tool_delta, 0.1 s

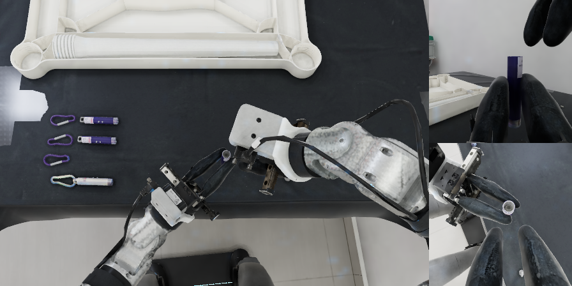R 61 541 127, -54 83 16, 30 1 95, 13. L 28 585 132, 70 -35 63, 67 -1 -74, 12. Camera 719, 3 96 26, 100 -3 0

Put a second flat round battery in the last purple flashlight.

R487506493498500502501 L500500500500500500488
